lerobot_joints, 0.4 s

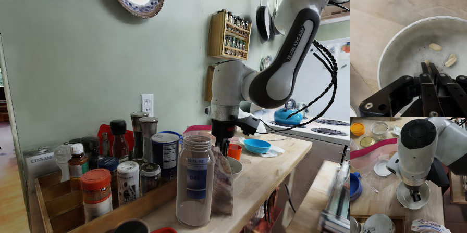R joints 9 11 29 -145 -11 155 29, 352 295 34, -1 1 -100, -31 95 2, 7. Camera 64 763 315, 73 -65 -20, -67 -75 2
{"j1.pos": 8.7, "j2.pos": 10.8, "j3.pos": 29.2, "j4.pos": -145.1, "j5.pos": -11.5, "j6.pos": 155.1, "j7.pos": 29.4, "grip.pos": 8}

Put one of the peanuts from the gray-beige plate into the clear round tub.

{"j1.pos": 4.7, "j2.pos": -6.3, "j3.pos": 29.5, "j4.pos": -145.3, "j5.pos": 4.0, "j6.pos": 140.5, "j7.pos": 12.4, "grip.pos": 0}
